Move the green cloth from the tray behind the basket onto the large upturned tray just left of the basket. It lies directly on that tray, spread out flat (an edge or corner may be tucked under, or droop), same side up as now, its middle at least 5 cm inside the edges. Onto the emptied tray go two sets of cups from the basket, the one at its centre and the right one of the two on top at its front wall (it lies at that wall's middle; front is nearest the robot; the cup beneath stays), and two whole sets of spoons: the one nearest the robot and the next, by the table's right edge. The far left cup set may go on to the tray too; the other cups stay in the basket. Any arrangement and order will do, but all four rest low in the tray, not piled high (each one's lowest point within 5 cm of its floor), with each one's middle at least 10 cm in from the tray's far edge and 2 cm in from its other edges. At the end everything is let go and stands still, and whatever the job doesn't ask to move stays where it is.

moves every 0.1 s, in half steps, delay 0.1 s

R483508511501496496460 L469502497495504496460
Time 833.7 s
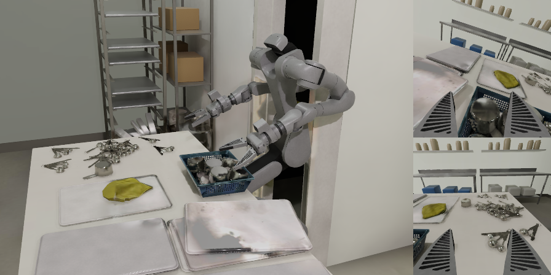C520 R476664760412538470468501595119e635618792 L521665634414539467454471584119e667619705

R468518524503494492460 L441504493490510492460
R458516523503492492463 L422496493488514491460e451610399
R469506510501494496487 L446492491491508495473e467572416
R468508512501494496494 L441490498491510497483
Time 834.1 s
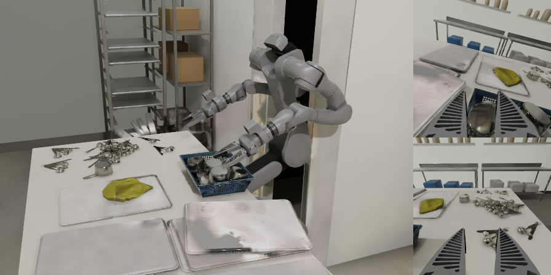C520 R472668764415543469465500594068e628628793 L513667633415543469457478587066e662633695

R463516521503494492500e434562536 L432498494489510494500
R456518522503492492500e421566542 L422498491488512491500
R470510513501494496500 L446494491491508495500
R470510513502496494500 L446496491493506495500
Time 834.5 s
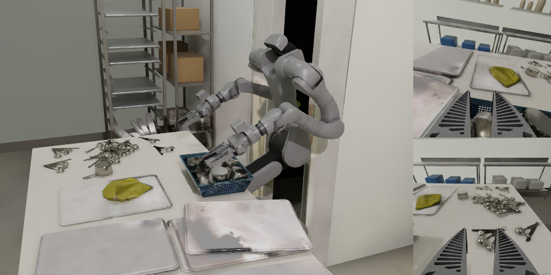C520 R465671769419548466461500592062e616640799 L500667633415545473463485592048e649647680

R465516521503494492500 L435508491492504493500
R455518524503492492500 L425506490490504492500
R469510514502496494500 L448500490493502495500e431524450
R469508514502496494500 L448502490496498494500e426520463
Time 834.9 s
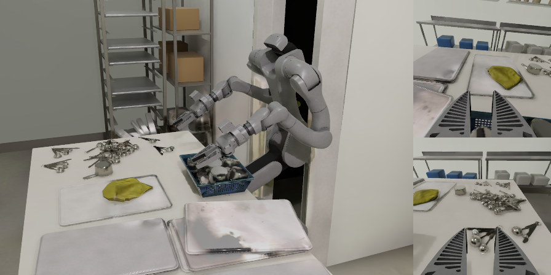C520 R459675773423552464458500591062e604648804 L488668632416548474466491593048e632656670

R463516521503496492500 L437514496497498490500
R456518527505496491500 L425512501498498493500
R471508515502496494500 L449504494
R469508516502498494500 L451510495499492496500
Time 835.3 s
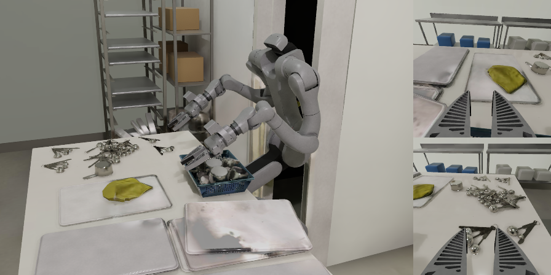C520 R452678778426557464456500590062e591652810 L477671631419552472464495593048e616660664

R464516523503500492500e440502531 L441522498501488492500
R456516529503502491500e431498537 L429522502503486492500
R468510523504502495500 L451510499501490496500
R468508523504502495500 L450512503503490497500
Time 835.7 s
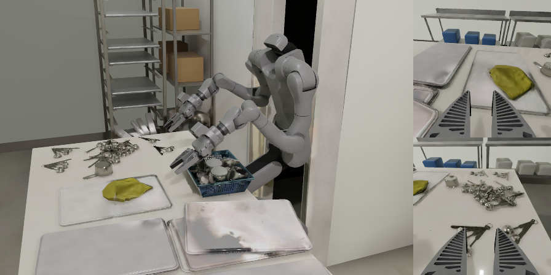C520 R445681782430562465456501590062e579652816 L465675631424556466457497590048e598661668

R463516527505502491500 L441524500505482493500
R456518527504502489500 L430526506506480494500
R469510514502502494500 L448512509505488498500e445488510
R471510515502502494500 L450512508505486498500e447486504
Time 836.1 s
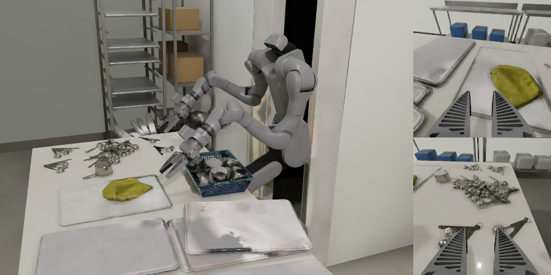C520 R438685788433567469458500591062e568651819 L455681632431560460447496585048e584660675

R467518522503504491500e444484524 L442522500504480495500
R458516527506504489500e439478527 L431524513506482496500
R468510523505502493500 L449514511505488498500
R475506516504502495500 L459510507503488497500
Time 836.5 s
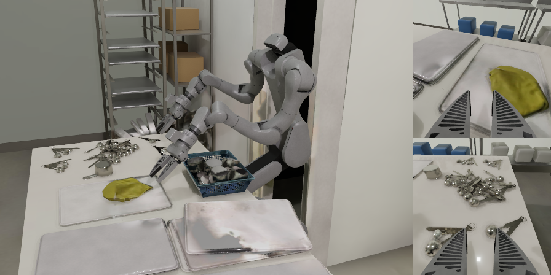C520 R432688792436572472460500592062e559649822 L444686632439564454437496578048e573656677

R479510511502502494500 L464512500503486497500e456478499
R479508511502502494500 L463510503503490499500e460480492
R481506510e476482519 L470506500503492499500
R487504508501502496500e483480524 L477506500503492499500
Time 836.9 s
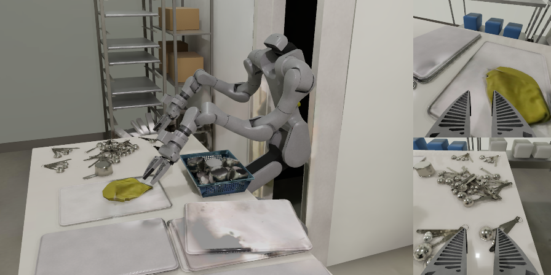C520 R428690795439574474461500592062e553647823 L438689633444566451431496573048e565652678

R488504510 L480502501501494498500
R491506507 L485502499
R492502504501500498500 L487502500500496500500
R493500502 L491502497500494500500
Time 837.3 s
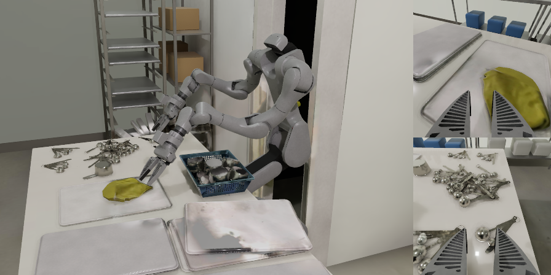C520 R426691797440576475462500593062e550645826 L434690634446567449429496570048e560649679

R494502500e493480521 L490502498e487492489
R494504500501500498500e495476526 L490502498501496498500e486492486
R495506509 L491502497
R499504504 L492498499
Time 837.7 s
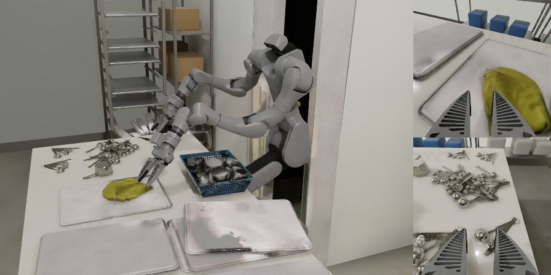C520 R424691797440576476462500593062e549642829 L433691633448568448427497568048e558648678

hold
R503504499
R503504499
hold
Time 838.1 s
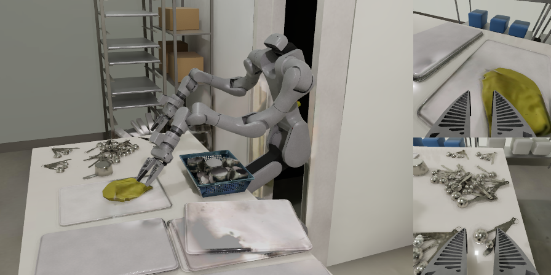C520 R424691798440576476462499593062e549642829 L432691633449568448427497568048e557648677

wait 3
R497520497 L497518497
R493538495 L495538492
R490546498 L491548488
R488546498 L492550487
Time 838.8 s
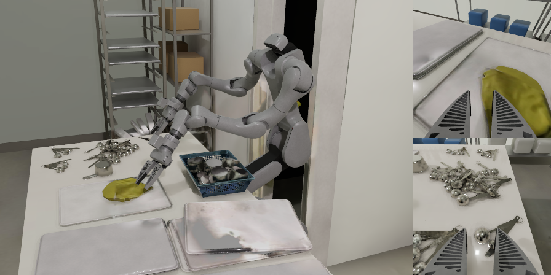C520 R424697796441577476462500592062e549642829 L431696633448568448427496568048e557648676

R492536499e503492510 L493538489
R491524501e502488513 L497528490
R495512507 L500516494
R499504504 L504510495e502502488
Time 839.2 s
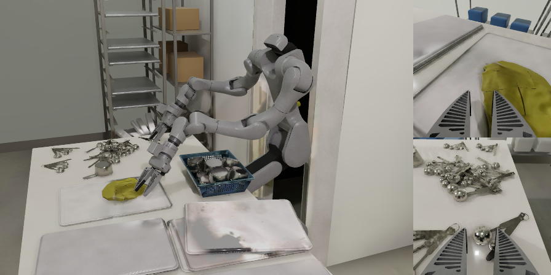C520 R422703796440576476462500593062e550642829 L429702632448568448427496568048e558648674

R500498500500502500460 L504504495498500499460e502502488
R500498500500502500460 L504506495500500500460
R501498498498500499460 L505506498501500498471
R499498497498500499465 L504506501501500498492
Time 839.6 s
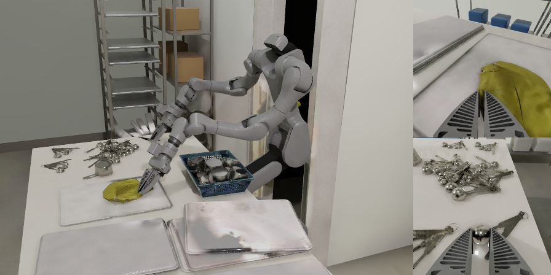C520 R422704796440577477463500593036e551642829 L429702631448568448426496568009e558648672

R498498499500500500465 L501504503501500498492
R498498499500500500465 L501504503501500498492
R498480499508500507490 L505484498
R497464501514500514490 L508464495
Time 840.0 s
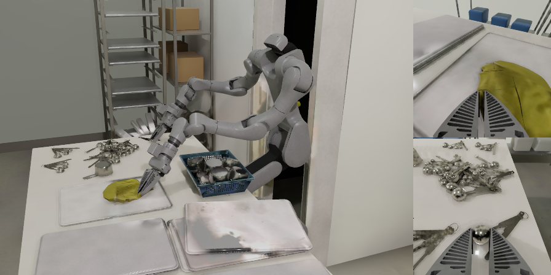C520 R422703796440576477463499593036e550642829 L430702631449568448426496568009e558648672

R501448503512500509490 L517444483
R504442506 L524436475
R500460500e490482516 L517460483
R496484501e498484516 L503486497
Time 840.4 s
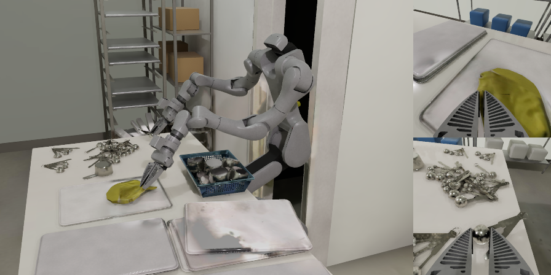C520 R423694796437575481463492593036e551641830 L433693627449569448426497568009e558648673

R498498506
R501502504
hold
hold
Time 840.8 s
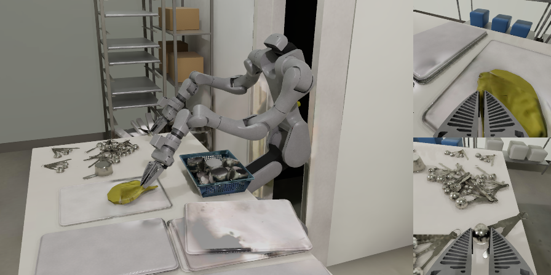C520 R422693796436575481463492592036e550640831 L434692627449569448427496568009e558649673

hold
hold
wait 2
R504492472500496500490 L514494486
R508484443500492500490 L527492472497500501492
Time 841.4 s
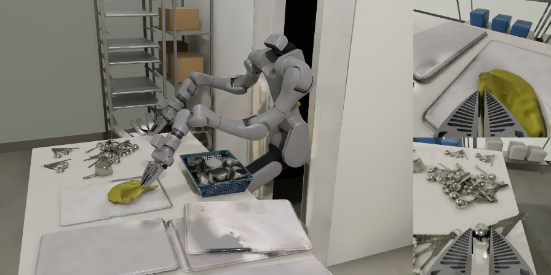C520 R422692796436575482463491592036e550640831 L434692627449569448427496568009e559649673

R513480424498488499490 L538494460
R507484451499492502490e488486510 L526500475
R507486451500494500490e486480514 L523498477500498500492
R511486440503492499490 L530494470
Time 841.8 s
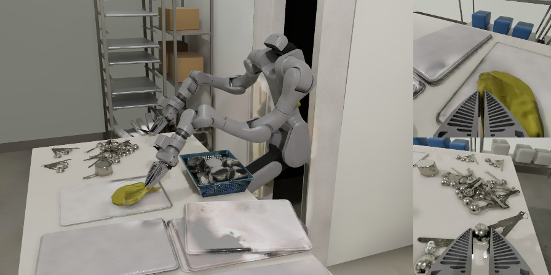C520 R424689784437574477458492590036e547639831 L439690621449568447426496567009e563651671

R509478427500490500490 L534492464497498501492
R504482453499492502490e484482509 L523496477
R504484453499492502490e481474517 L523498477
R510486444502492501490 L530496470
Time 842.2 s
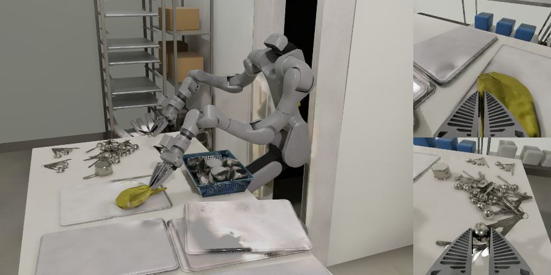C520 R426686773439575474453492588036e543637831 L445688616449567446425496566009e566653671

R511480428500490500490 L534492464e521510501
R503480452499492502490e473476509 L523496478e513506505
R503482452499492502490e473468516 L523496478497498501492
R508486443504492501490 L530494470
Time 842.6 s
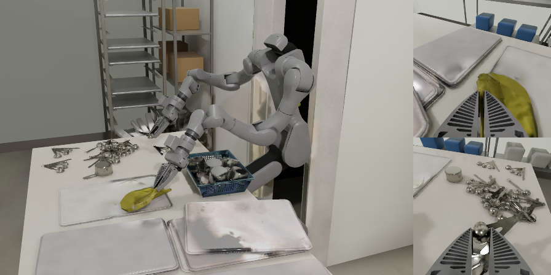C520 R428684762440575470449493585036e539635832 L450687611448567446425496566009e569655670

R509480429502490501490 L538492460
R500476453499492502490e471476504 L523496477
R500480453499492502490e472472507 L523496477
R507486441501490503490 L530494470500500500492
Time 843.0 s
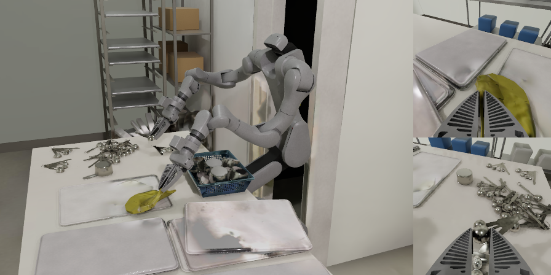C520 R430682752442575468445493583036e534632832 L455686605449566445424496565009e572656669

R506478425499490504490 L536492464497498501492
R501478449499494504490 L522496480
R504482448499492502490e470490489 L526496480
R511492436500488500490e464490483 L535494474
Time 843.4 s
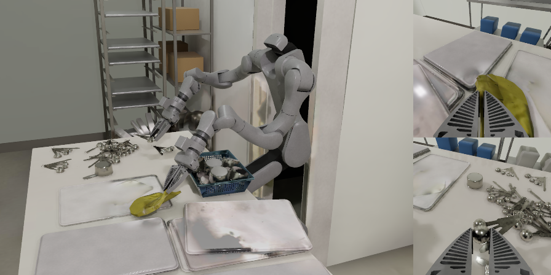C520 R433681740444575465440492579036e528631828 L461684600449565444424496565009e576657667

R503480427499488504490 L540492466497498501492
R498478452499494504490 L525496479
R506486449499492502490 L528496482
R511494434500488500490e466500471 L536494477
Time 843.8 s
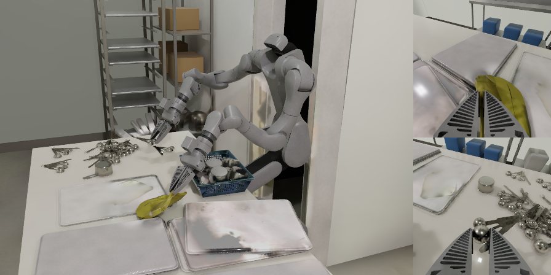C520 R434680730445575462436492576036e523631825 L467683595449564443423496564009e580658666

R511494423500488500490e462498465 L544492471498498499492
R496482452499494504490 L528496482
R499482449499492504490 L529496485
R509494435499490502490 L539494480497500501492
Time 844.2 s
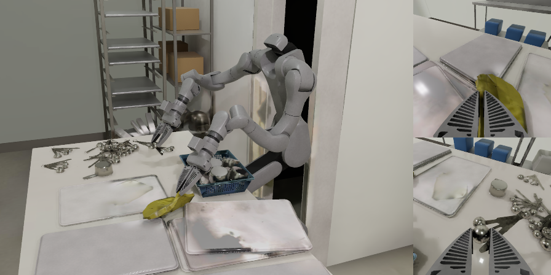C520 R437680717449575458430492571036e517632818 L474681590449564442422496563008e584659665

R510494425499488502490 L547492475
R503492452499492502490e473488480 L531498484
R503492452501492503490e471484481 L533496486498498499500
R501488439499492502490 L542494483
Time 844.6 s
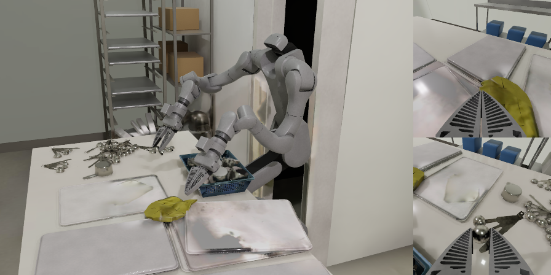C520 R440681707452575455426493567036e513634812 L481680587449563441422496563000e589660664

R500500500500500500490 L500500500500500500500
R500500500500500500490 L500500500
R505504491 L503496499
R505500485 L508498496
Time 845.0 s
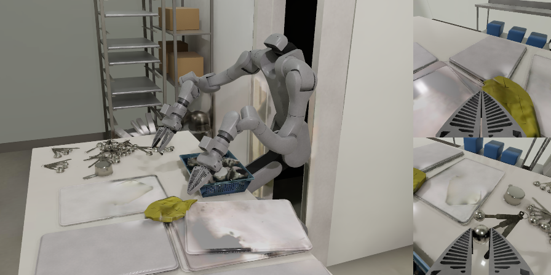C520 R440680702452575454425493566036e511633810 L484679586449563441422495562000e592660662

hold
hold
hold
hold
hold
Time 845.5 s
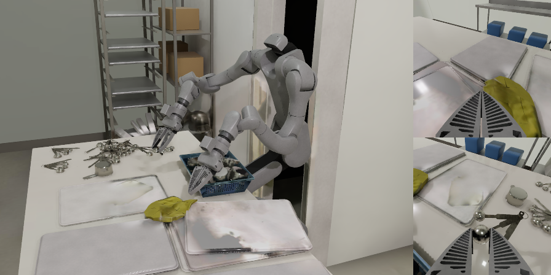C520 R440680701453575454425493565036e510633809 L484679586449563441422495562000e593660662

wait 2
L501504515502502501535
L501508528502502501535
L501510532500504500524
L502508524500502500505
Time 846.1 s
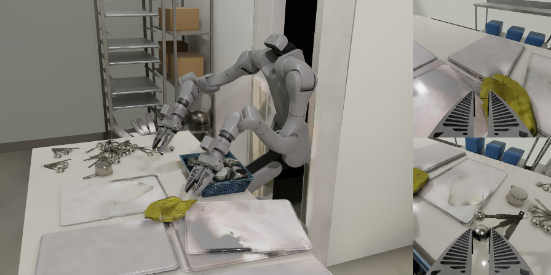C520 R440680701453575454424493565036e510633809 L484680590448563442423495564031e594661663

L503506516
L502504513
L504504508498500499500
L504502506
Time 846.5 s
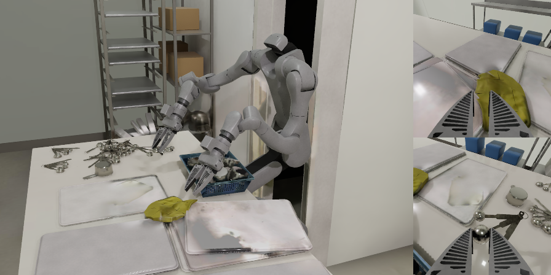C520 R440680701453575454424493565036e510633809 L484681593447563443424494565033e596661665

L504502506e500502511
L504502508
L500502511502502501500
hold
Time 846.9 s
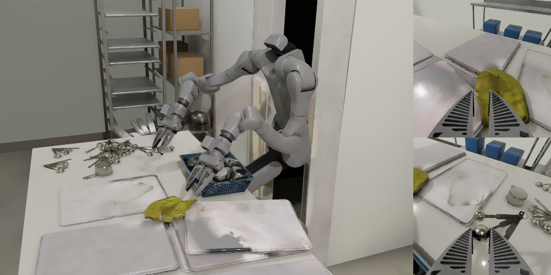C520 R440680701453575454424493565036e510633809 L485682595447563443424495565033e597661666

hold
hold
hold
L497520497
L495540492
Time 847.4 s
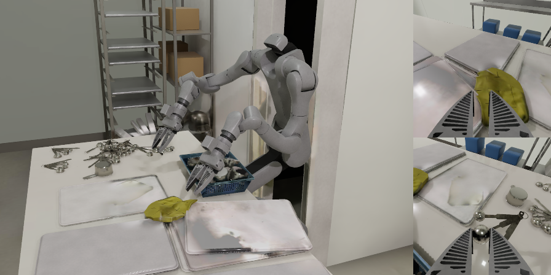C520 R440680701453575454424493565036e510633809 L485682596447563444425495566033e597661667

L498552487
L502552484
L503542486
L504532489
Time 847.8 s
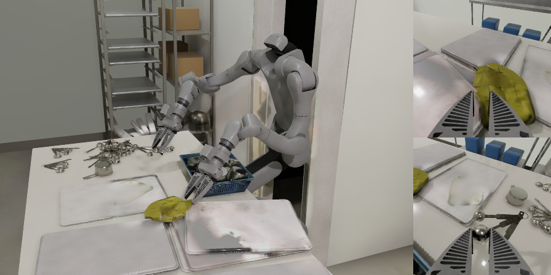C520 R440680701453575454424493565036e510633809 L483690595446563445425494566033e603661664

L503518492
L502508494
L501502496498498499467
L503502497498498499467
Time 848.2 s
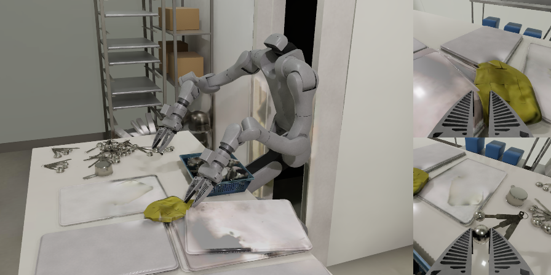C520 R440680701453575454424493565036e510633809 L483694594446563444425494566024e604661663

L506504496499498497485
L506504496499498497491
L503504497499500497491
L503502499499500497491
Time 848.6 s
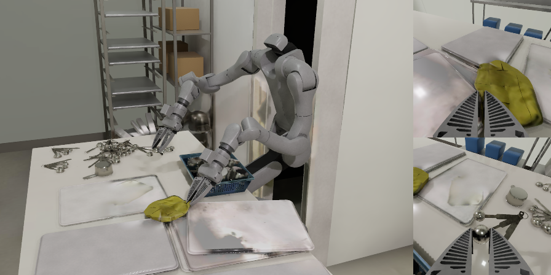C520 R440680701453575454424493565036e510633809 L483694593446563444425494565010e604661663

L499488497
L497474497
L498454493
L499442491
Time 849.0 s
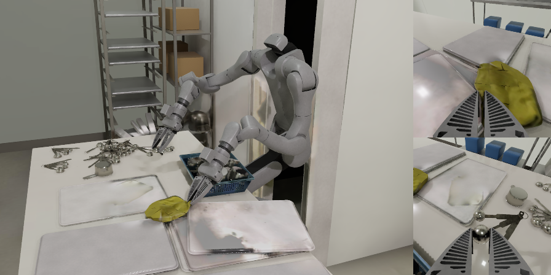C520 R440680701453575454424493565036e510633809 L484692593448564443424497565010e602661663

L499436491
L499434491
L495454496
L493476495
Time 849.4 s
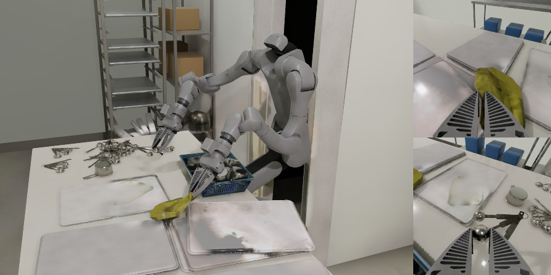C520 R440680701453575454424493565036e510633809 L486682591448564443424496565010e596661663

L494490498
L496492499
L496494501
L496494501
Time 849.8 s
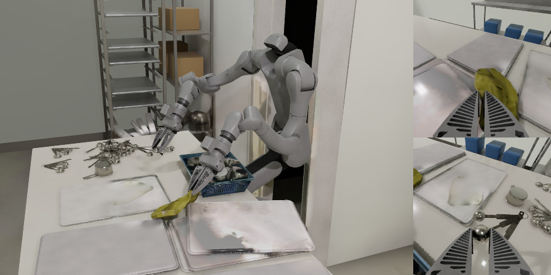C520 R440680701453575454424493565036e510633809 L485681590448564443424496565010e596661662

L496494501
L498494499
L498496499
hold
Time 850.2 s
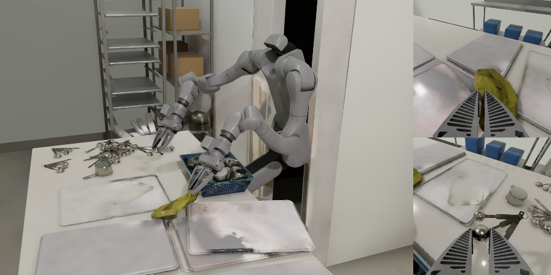C520 R440680701453575454424493565036e510633809 L485680590447563443424496565010e596661662

hold
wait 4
R505498470 L510476497497500503491
R508496441 L520452492494500506491
R516490427 L526446486494498506491
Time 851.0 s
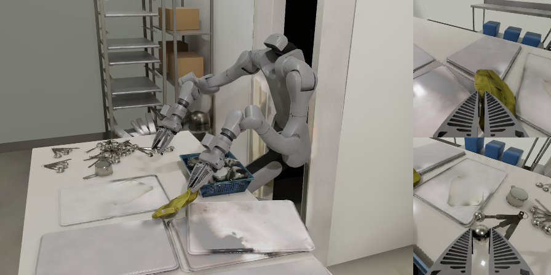C520 R440681698452575455425492565036e509634805 L485676590446561443425495566010e597661661

R515488424 L528448487492498505491
R515490423498502499490e475492446 L531446486492498505491
R515490424e473486452 L530450487492500505491
R503480427 L543466481492500504491
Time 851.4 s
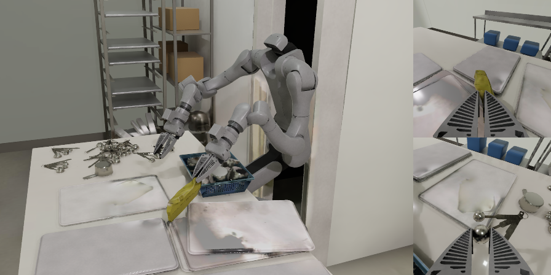C520 R444682686453576455425492565036e506635795 L490666588444556440424494565010e601660658

R508486424 L555478477495498502491
R518492426 L554486479497498503491
R516492425 L554508481
R512490426497502501490e441424474 L557528483
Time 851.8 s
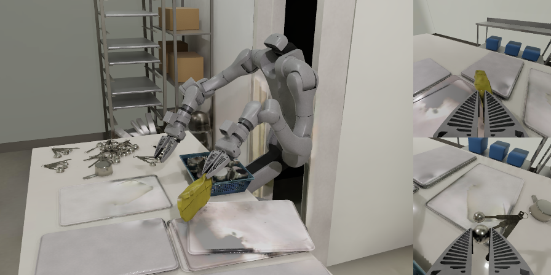C520 R447681670453576455425492565036e502633783 L500660583442552437424494565010e611659656

R502482430497504503490e445420469 L561536479499500496491
R487466429496506505490 L561540478500500494491e578480503
R501480422 L559542477
R510492425 L559542479501500496491
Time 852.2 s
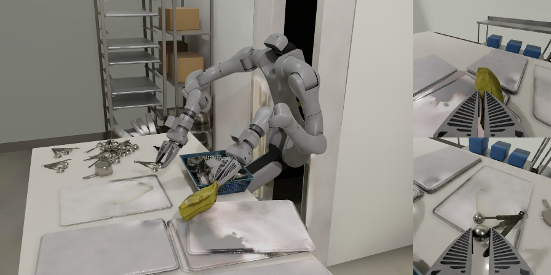C520 R449682659452576456426491566036e494622777 L509665580442552438424494565009e626656656

R513504428 L561544478502500494491
R513514428 L562548476502498494491
R514514431497502501490e510490438 L559546477e576454496
R513520430e514490439 L559546479502500494491e573452497
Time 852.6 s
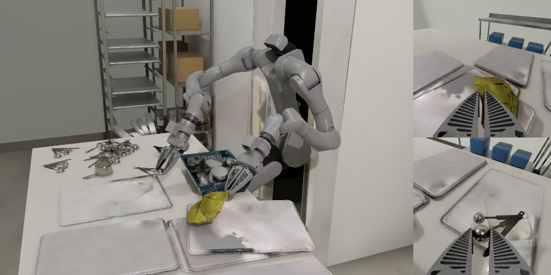C520 R451683645451575456426491567036e495621763 L519672576442554438424494565009e640650658

R509520429 L561546479504500495491
R507522432 L557544483
R508532437 L561546478502500494492
R507538441 L564548476
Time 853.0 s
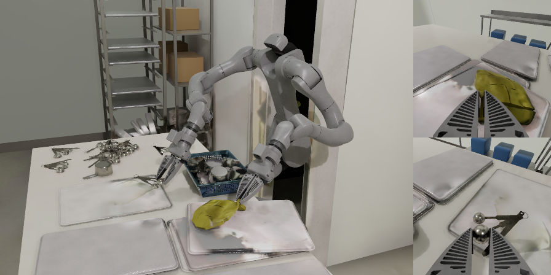C520 R452689630450575456427491567036e500620750 L531681571443556439424494565009e653642659

R509538446 L559542477
R510524467 L541528487
R507518479 L536524490
R503522486 L535522487
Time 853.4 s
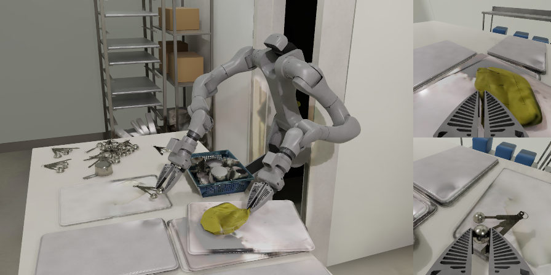C520 R453695622450574456427491567036e505620741 L539687568444557440425494565009e660636661

R502524488 L535524485
R504520489 L529520489
R503516491 L527516491
R505514491 L524514492
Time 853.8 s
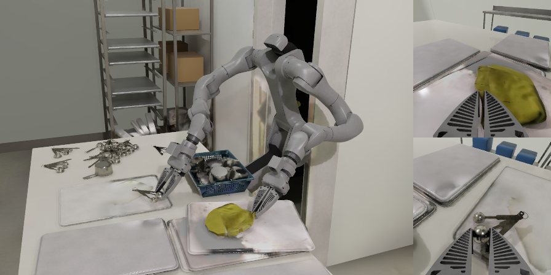C520 R452698620450574456427491567036e508621739 L543690566444557440425494565009e663634662

R505512493 L520512492
R504510495 L517512493
R502510494 L517512493
R502510494 L519512494
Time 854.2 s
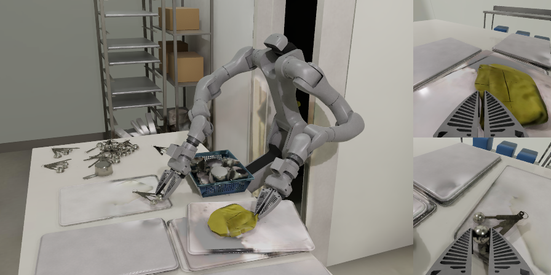C520 R452700619450574456427491567036e509621737 L546691565443556440425494565009e664632663

R504510495 L519512494
R503508497 L518512496
R503506499500502500524 L516512497501498496532
R503504499500502500524 L513510498501498496532
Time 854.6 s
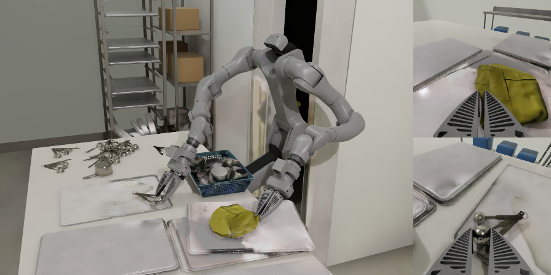C520 R452701618450574456427491568036e510621736 L547692564443556440425494565013e665632663

R503504499500502500522 L509508499501498496524
R502504501500502500505 L504504499501500498506
R502504501
hold
